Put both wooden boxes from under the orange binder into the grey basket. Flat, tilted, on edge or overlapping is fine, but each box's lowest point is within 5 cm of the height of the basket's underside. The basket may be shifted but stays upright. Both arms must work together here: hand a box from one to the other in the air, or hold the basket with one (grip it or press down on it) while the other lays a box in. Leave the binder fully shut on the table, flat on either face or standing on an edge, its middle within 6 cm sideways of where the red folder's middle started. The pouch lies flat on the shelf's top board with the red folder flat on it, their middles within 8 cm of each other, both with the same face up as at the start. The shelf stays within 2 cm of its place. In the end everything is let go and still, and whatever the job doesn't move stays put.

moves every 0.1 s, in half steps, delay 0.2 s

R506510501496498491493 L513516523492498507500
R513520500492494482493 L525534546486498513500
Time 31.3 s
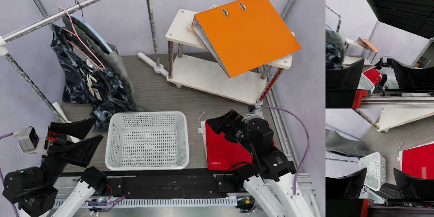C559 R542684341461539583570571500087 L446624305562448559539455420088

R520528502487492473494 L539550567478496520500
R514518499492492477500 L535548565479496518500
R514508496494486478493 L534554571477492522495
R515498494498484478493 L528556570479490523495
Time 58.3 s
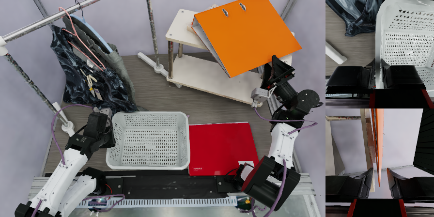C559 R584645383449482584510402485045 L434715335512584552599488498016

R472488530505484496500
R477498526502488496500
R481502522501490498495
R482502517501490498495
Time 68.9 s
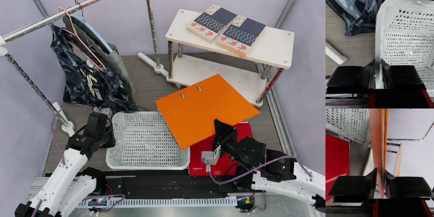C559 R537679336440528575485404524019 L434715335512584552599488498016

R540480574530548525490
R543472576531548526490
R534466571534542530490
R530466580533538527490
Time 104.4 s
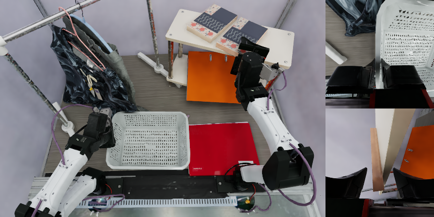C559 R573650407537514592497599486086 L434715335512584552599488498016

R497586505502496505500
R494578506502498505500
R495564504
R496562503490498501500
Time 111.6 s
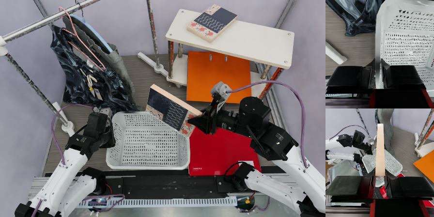C559 R511655331415524546552525582022 L434715335512584552599488498016

R438472514536462501490
R438466518537464507490
R434464521536464508490
R441452516534468516490
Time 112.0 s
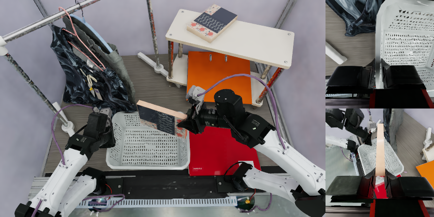C559 R502668333414540532541514590022 L434715335512584552599488498016

R439464519532470517490
R439472519532472520490
R436480522532472520490
R442504519528474520490
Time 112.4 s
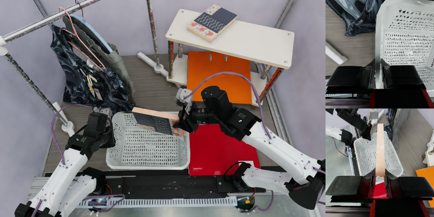C559 R498675336415547526532507594022 L434715335512584552599488498016

R453526511523478521490
R463538505519482524490
R464540503516484525490
R463534505519486528490
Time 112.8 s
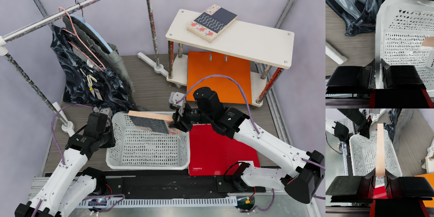C559 R494684338416549522526501596022 L434715335512584552599488498016

R459526508520486531490
R463524505516488529490
R467514502515488526490
R468504501513488526490
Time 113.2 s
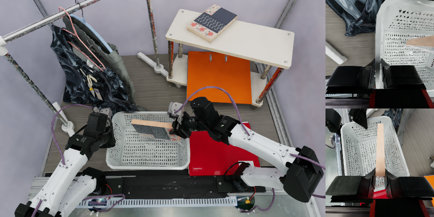C559 R494701338417551521525501597022 L434715335512584552599488498016

R468486501513488526490
R470484500512490525490
R477490497509490521490
R481496494506490519490
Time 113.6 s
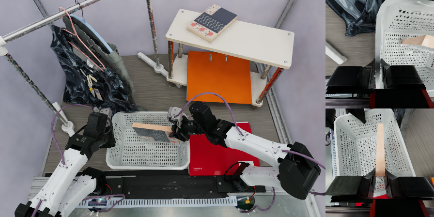C559 R494706339416550521525501597022 L434715335512584552599488498016

R484498491505492516490
R487502491502492513490
R491508488501492512490
R491512488500492509490
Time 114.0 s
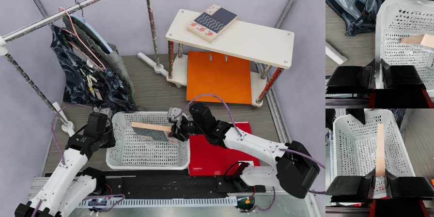C559 R493707339415548522525500597022 L434715335512584552599488498016

R493518487498492508490
R494516485498492508490
R497516485498494508490
R498516483496494507490
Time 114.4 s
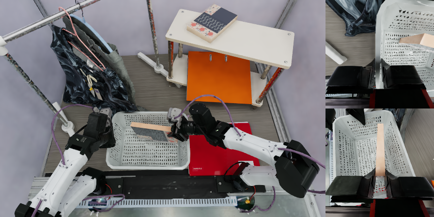C559 R493707339415547522524499597022 L434715335512584552599488498016

R498514483497494505490
R498512483495494504490
R498512483495494504490
R498512483495494504490
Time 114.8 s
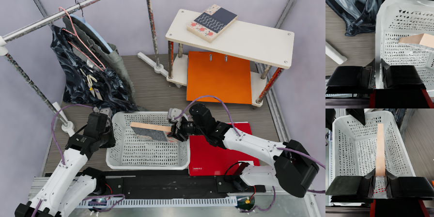C559 R492708340414547522524499597022 L434715335512584552599488498016

R497512485495494504490
R498512483495494504490
R497512485495494504490
R499512486495494504490
R497512485495494504490
R498512483495494504490
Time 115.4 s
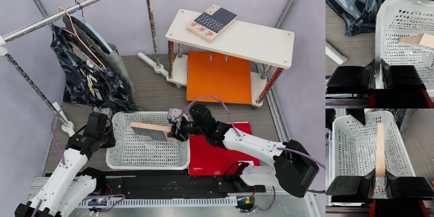C559 R492708339414546522524499597022 L434715335512584552599488498016

R499512486495494504490
R499512486495494504509
R499510486495494504500
R499510486495494504500
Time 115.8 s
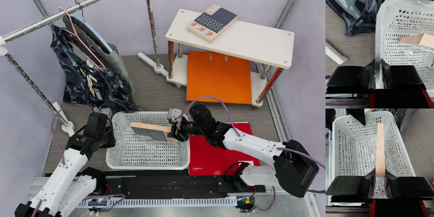C559 R492708339414546522524499597022 L434715335512584552599488498016

R499508486495494504500
R496506486497494505500
R496506486497494505520
R498506487497494505520
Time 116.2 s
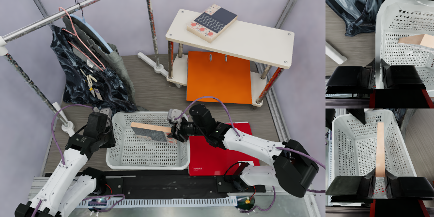C559 R493709339414547522524499597022 L434715335512584552599488498016

R496506486497494505515
R498506487497494505500
R498506487497494505500
R498506487497494505500
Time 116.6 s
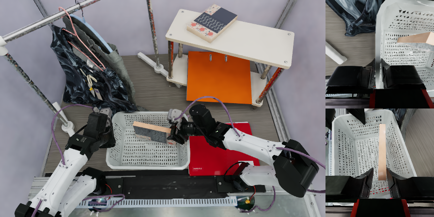C559 R492709339414547522524499597042 L434715335512584552599488498016

R498506487497494505500
R514468483497494505500
R530430482497496505500
R539396496494506511507
R539376512494518515507
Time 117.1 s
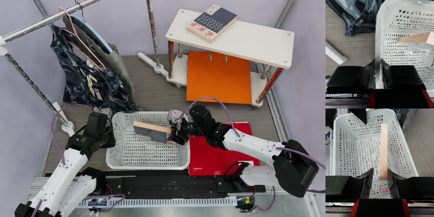C559 R493709338414547519522500598042 L434715335512584552599488498016

R526388528490528519508
R520418529482534520500
R516436538477540522500
R515432552479548527500
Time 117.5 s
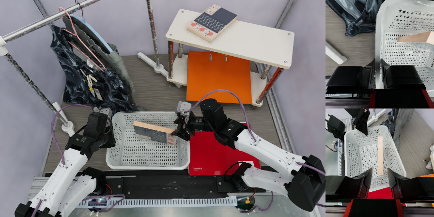C559 R497693339411539525528501596050 L434715335512584552599488498016

R514420562483552532505
R513406568486556538505
R513396573489556542506
R515392574490558544500
